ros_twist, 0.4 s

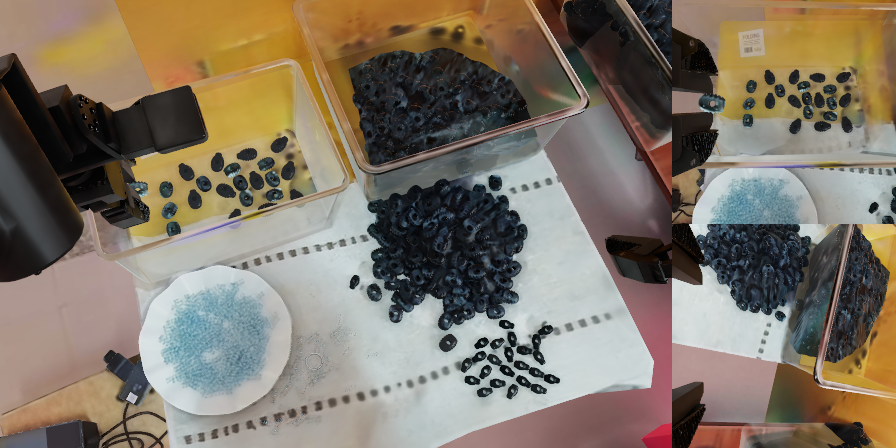R 327 -375 175, 57 8 -82, 19 -98 4, 82. L 563 136 183, 25 -13 -96, -96 6 -26, 17. Camera 172 46 879, 35 -14 -92, -37 -93 0

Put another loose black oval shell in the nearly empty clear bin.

right_twist: {linear: {x: 0.000, y: 0.000, z: 0.000}, angular: {x: 0.00, y: 0.00, z: 0.00}}
right_gripper: {position: 0.082}
left_twist: {linear: {x: 0.106, y: 0.020, z: -0.247}, angular: {x: 0.10, y: -0.11, z: 0.07}}
left_gripper: {position: 0.000}
